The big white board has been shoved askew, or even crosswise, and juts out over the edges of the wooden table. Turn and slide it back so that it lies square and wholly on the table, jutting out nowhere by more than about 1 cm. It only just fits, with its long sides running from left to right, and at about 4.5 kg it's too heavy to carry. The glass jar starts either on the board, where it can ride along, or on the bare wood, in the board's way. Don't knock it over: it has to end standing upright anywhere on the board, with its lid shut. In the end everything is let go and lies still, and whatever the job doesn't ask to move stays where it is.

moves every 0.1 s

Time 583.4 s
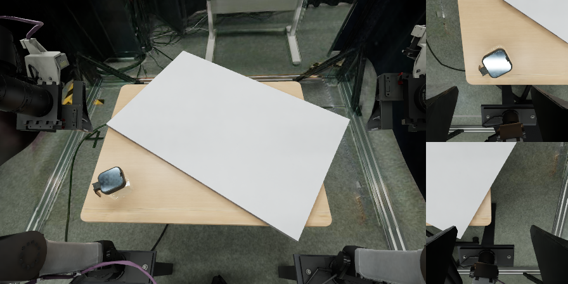C560 R588602316501589547600501496087 L410603322499589546600502498087

L498511497501507500500
L495521493501514499500
L493528488502521498500
L494525486505526498500
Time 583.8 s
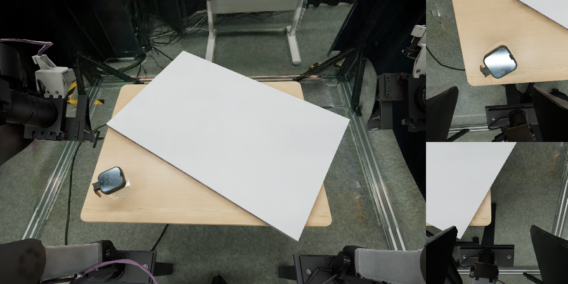C560 R588602316501589547600501496087 L407613319505590543599499489087

L496525486507530498500
L497526488507531498500
L498527489508532498500
L498527490508533498500
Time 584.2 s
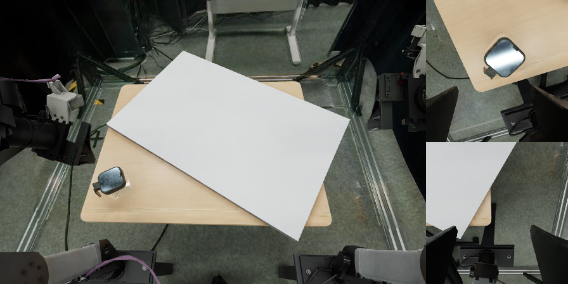C560 R588602316501589547600501496087 L404625314519590540593496464087

L497526491509533498500
L496526493510533498500
L496526494511533498500
L496527495511533498500
